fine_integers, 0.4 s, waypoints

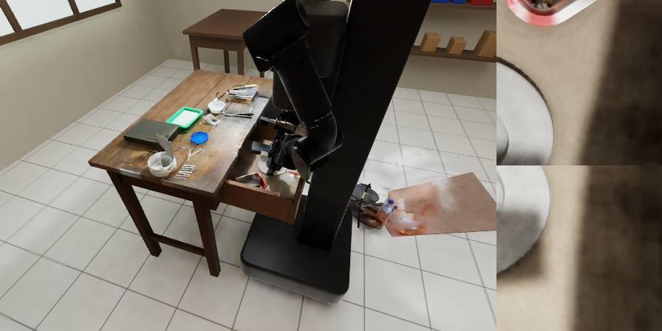R 64 -105 -155, 28 30 -91, 12 -95 -28, 45. L 49 6 -157, 34 -22 -91, 12 -95 28, 44. Camera -142 873 687, 24 -70 -68, -95 -32 -1
6414,-10510,-15546,-28115,-1111,-4268,4508,4883,641,-15695,28350,2442,4701,4414

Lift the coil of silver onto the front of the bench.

6226,-9180,-15336,-28135,-1120,-4240,4470,5171,-891,-15399,28334,2423,4713,4452
